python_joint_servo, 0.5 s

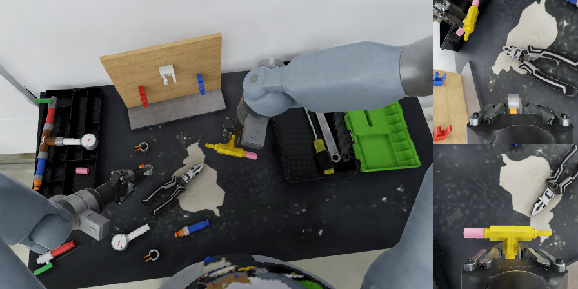R joints -122 -67 66 105 13 11 -32, 414 -63 93, 2 20 -98, 28 94 20, 24. L joints 125 60 -17 -120 -19 -4 -53, 370 182 58, 50 -58 -64, -62 27 -74, 18. Camera 111 15 940, 34 -4 -94, -12 -99 0
right.servo_j([-2.121, -1.164, 1.156, 1.834, 0.223, 0.195, -0.563])
right.gripper.move(0.024)
left.servo_j([2.182, 1.041, -0.294, -2.095, -0.329, -0.072, -0.919])
left.gripper.move(0.018)

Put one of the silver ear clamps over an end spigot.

right.gripper.move(0.000)
left.servo_j([2.261, 1.002, -0.256, -1.886, -0.125, -0.180, -1.005])
left.gripper.move(0.000)
